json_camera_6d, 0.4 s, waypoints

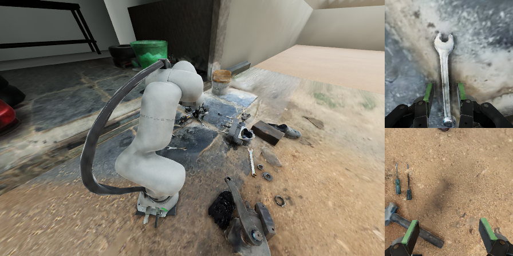R 151 621 -204, 46 64 61, 1 68 -73, 90. L 76 -86 1039, 13 71 70, -93 32 -16, 41. Camera 714, 0 -73 -69
{"right": {"position": [0.151, 0.621, -0.204], "rotation": [0.887, -0.346, -0.307, 0.014, 0.684, -0.730], "gripper": 0.090}, "left": {"position": [0.076, -0.086, 1.039], "rotation": [0.333, 0.631, -0.701, -0.935, 0.320, -0.156], "gripper": 0.041}}

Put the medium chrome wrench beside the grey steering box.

{"right": {"position": [0.151, 0.621, -0.204], "rotation": [0.887, -0.346, -0.306, 0.015, 0.683, -0.730], "gripper": 0.091}, "left": {"position": [0.075, -0.077, 1.048], "rotation": [0.357, 0.641, -0.679, -0.924, 0.350, -0.156], "gripper": 0.036}}
